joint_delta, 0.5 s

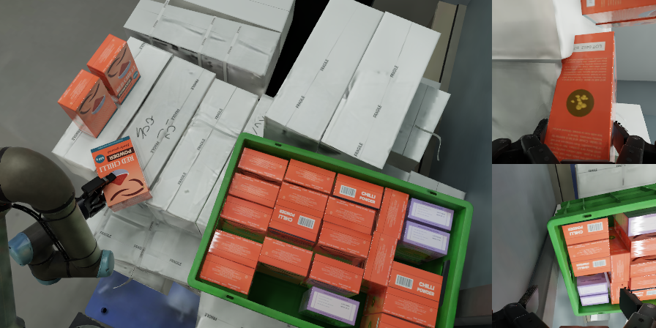R joints 44 -126 110 -95 -71 -40, 373 -375 430, 47 -1 -88, 2 100 1, 88. L joints 119 -31 140 -263 -128 107, 423 509 24, 92 -19 -34, 33 -7 94, 72. Camera 244 -30 1271, 31 17 -93, 47 -88 0

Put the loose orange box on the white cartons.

R500500500500500500501 L491434517544510470459
